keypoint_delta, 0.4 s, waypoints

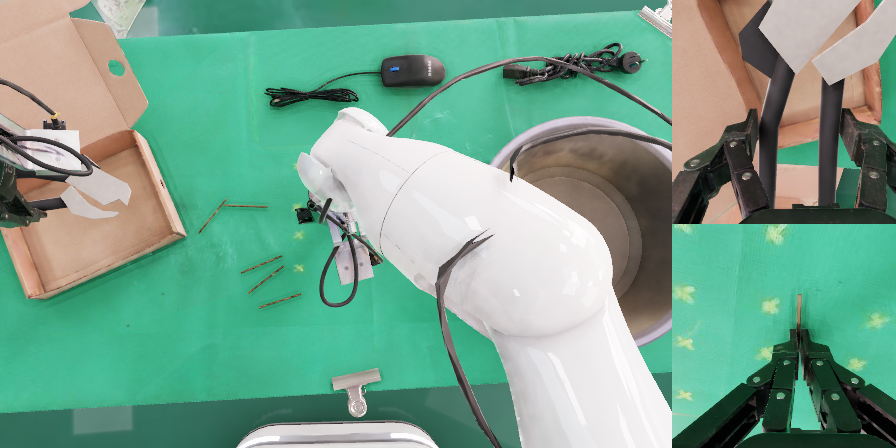R -2 937 165, -2 100 5, -96 -1 -26, 3. L -395 776 171, -4 100 2, 14 2 -99, 64. Camera 953, 0 99 16, 100 0 0

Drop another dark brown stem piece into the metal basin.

R608407489499500489507500502 L500500500494499541505501459
